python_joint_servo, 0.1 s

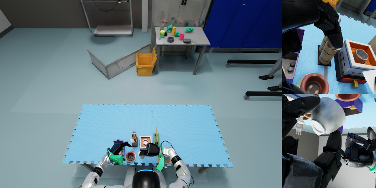R joints -35 -31 37 23 -63 -53 -38, 253 19 143, 7 64 -76, -13 76 63, 46, tips -4 55 136, -6 110 134, -43 38 56. L joints -19 71 -42 0 -19 -19 4, 263 131 152, -7 -65 -76, -85 44 -29, 82, tips 4 -37 135, 1 -130 137, -38 -38 67. Camera -45 6 1182, 64 2 -77, -1 -100 -3
right.servo_j([-0.606, -0.542, 0.648, 0.402, -1.103, -0.919, -0.666])
right.gripper.move(0.046)
right.move_thumb(-0.004, 0.055, 0.136)
right.move_index(-0.006, 0.110, 0.134)
right.move_middle(-0.043, 0.038, 0.056)
left.servo_j([-0.335, 1.246, -0.741, -0.002, -0.326, -0.339, 0.065])
left.gripper.move(0.082)
left.move_thumb(0.004, -0.037, 0.135)
left.move_index(0.001, -0.130, 0.137)
left.move_middle(-0.038, -0.038, 0.067)

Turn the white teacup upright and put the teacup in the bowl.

right.servo_j([-0.567, -0.570, 0.559, 0.485, -0.922, -1.015, -0.788])
right.gripper.move(0.000)
left.servo_j([-0.278, 1.093, -0.709, 0.135, -0.569, -0.489, 0.012])
left.gripper.move(0.080)
left.move_thumb(0.005, -0.038, 0.135)
